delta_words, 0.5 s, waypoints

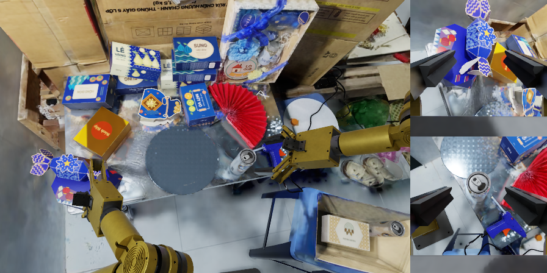R 243 685 221, -45 88 15, 30 0 95, 83. L -234 716 154, -50 70 50, 14 -51 85, 78. Camera 850, 11 92 37, 99 -12 0

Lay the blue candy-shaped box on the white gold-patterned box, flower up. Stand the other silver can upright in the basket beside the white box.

R left 6 down 6 near 1 tipaway 0 open 1 L left 2 down 3 away 3 cw 1 open 2
